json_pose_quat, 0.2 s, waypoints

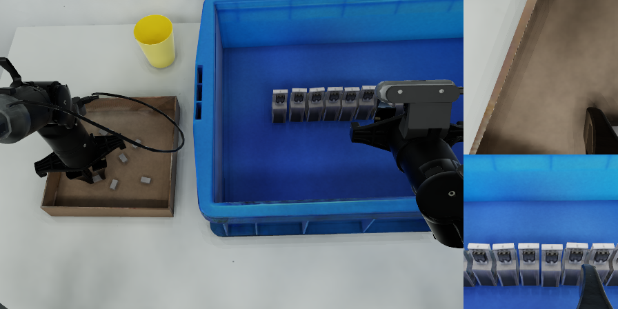R 329 -189 175, 88 0 -47, 0 -100 0, 30. L 293 296 16, -3 1 -100, 38 -92 -2, 15. Camera -19 -1 715, 45 7 -89, 3 -100 -6
{"right": {"position": [0.329, -0.189, 0.175], "rotation": [0.001, 0.857, 0.001, 0.516], "gripper": 0.030}, "left": {"position": [0.293, 0.296, 0.016], "rotation": [0.007, -0.981, -0.196, 0.014], "gripper": 0.015}}

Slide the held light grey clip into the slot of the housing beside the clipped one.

{"right": {"position": [0.314, -0.155, 0.174], "rotation": [0.002, 0.857, -0.002, 0.516], "gripper": 0.029}, "left": {"position": [0.298, 0.268, 0.067], "rotation": [0.009, -0.981, -0.192, 0.010], "gripper": 0.012}}
